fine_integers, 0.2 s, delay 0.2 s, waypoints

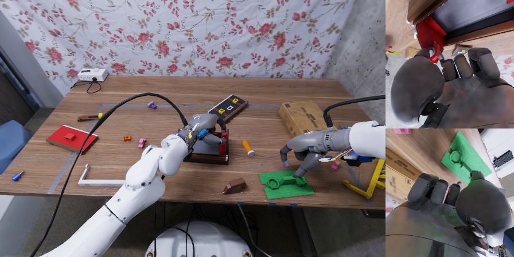R 370 -284 78, -21 -2 -98, -97 -11 22, 34, tips -41 -139 236, -40 -183 237, -13 -139 139, 5 -143 129, 24 -149 124. L 493 -84 93, 12 -58 -81, 99 6 11, 8, tips -49 159 219, -51 175 221, -25 148 130, -6 153 123, 13 163 111. Camera 39 18 617, 69 2 -73, 1 -100 -1
36951,-28355,7801,22174,-19850,-2232,3388,-4104,-13938,23602,-4048,-18274,23659,-1280,-13850,13916,489,-14350,12930,2404,-14893,12396,49302,-8365,9328,18018,18377,-4666,768,-4928,15934,21946,-5068,17459,22115,-2481,14761,12998,-586,15256,12251,1257,16302,11105

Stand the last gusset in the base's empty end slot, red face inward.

36955,-28304,7805,22200,-19903,-2239,3655,-4053,-14047,23573,-4033,-18231,23647,-1280,-13851,13916,488,-14352,12928,2403,-14893,12395,49102,-8368,7328,18128,18377,-4599,0,-4955,15888,21974,-5070,17463,22116,-2481,14762,12998,-586,15256,12251,1258,16302,11105
